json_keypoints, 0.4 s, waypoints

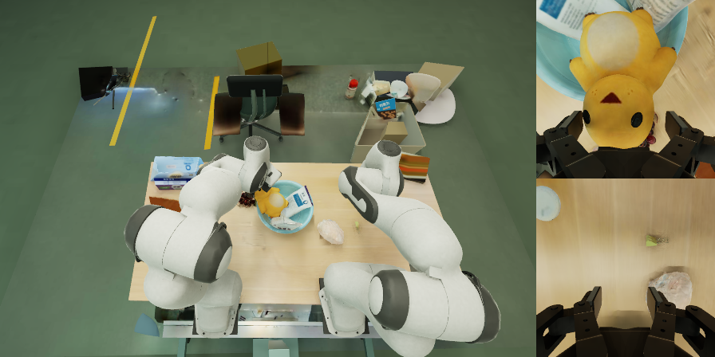R 347 -311 219, 0 0 -100, -100 4 0, 48. L 401 80 169, 0 0 -100, -78 62 0, 85. Camera -111 44 1237, 46 0 -89, -1 -100 0
{"right": {"points": [347.2, -311.6, 338.7, 380.9, -312.5, 218.6, 312.7, -309.5, 218.8]}, "left": {"points": [401.6, 80.3, 289.1, 360.2, 112.6, 169.2, 442.1, 47.1, 169.1]}}

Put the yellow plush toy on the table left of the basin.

{"right": {"points": [347.1, -311.7, 338.7, 380.8, -312.8, 218.6, 312.7, -309.6, 218.8]}, "left": {"points": [406.5, 77.6, 264.4, 381.3, 97.8, 144.4, 432.2, 57.4, 144.5]}}
